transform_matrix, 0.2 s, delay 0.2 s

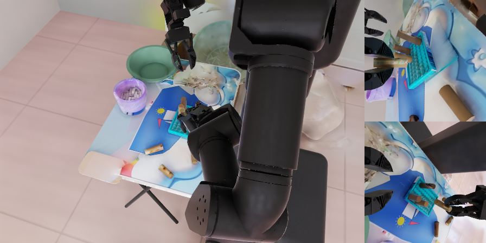R 275 -169 100, -46 57 -68, 78 63 0, 34. L 212 44 94, 49 -57 -66, 59 77 -23, 18. Camera 23 671 892, 19 -59 -79, -95 -30 0
right matrix: -0.425 0.781 -0.459 0.275 0.531 0.625 0.572 -0.169 0.733 -0.001 -0.680 0.100; gripper: 0.034
left matrix: -0.636 0.594 0.492 0.212 0.278 0.771 -0.572 0.044 -0.720 -0.228 -0.656 0.094; gripper: 0.018

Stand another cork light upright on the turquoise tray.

right matrix: -0.424 0.781 -0.458 0.274 0.532 0.624 0.572 -0.169 0.733 -0.002 -0.680 0.100
left matrix: -0.387 0.778 0.495 0.177 0.477 0.629 -0.614 0.020 -0.789 -0.002 -0.614 0.086; gripper: 0.000
